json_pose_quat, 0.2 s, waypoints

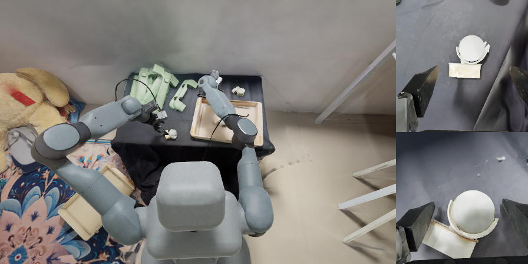R 820 -168 409, 49 -28 -82, -50 -87 -1, 76. L 509 149 486, 14 -40 -91, -95 -32 0, 77. Camera -84 -11 1525, 48 -2 -88, -4 -100 0
{"right": {"position": [0.820, -0.168, 0.409], "rotation": [0.074, 0.922, -0.249, 0.288], "gripper": 0.076}, "left": {"position": [0.509, 0.149, 0.486], "rotation": [0.125, 0.794, -0.568, 0.178], "gripper": 0.077}}

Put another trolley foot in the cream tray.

{"right": {"position": [0.820, -0.172, 0.404], "rotation": [0.076, 0.923, -0.249, 0.283], "gripper": 0.036}, "left": {"rotation": [0.126, 0.794, -0.567, 0.178], "gripper": 0.076}}
